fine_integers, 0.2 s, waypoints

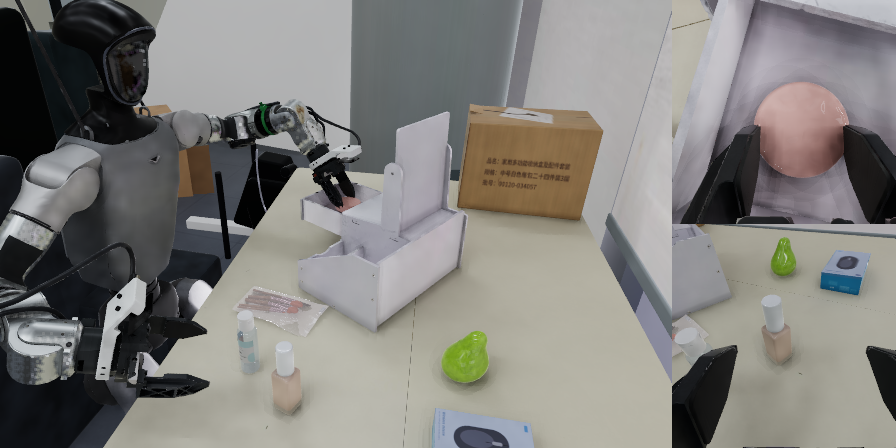R 283 -288 144, 81 50 -31, 50 -86 -7, 80. L 319 269 93, 59 -20 -78, -25 -97 5, 46. Camera 561 -673 566, -24 85 -48, 96 27 0
28338,-28815,14358,-22239,-5364,-15743,7980,31865,26946,9345,28263,-3348,9708,4607

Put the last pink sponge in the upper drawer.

28335,-28817,14362,-22238,-5361,-15741,7980,32037,27775,9212,28651,-3455,9844,6134
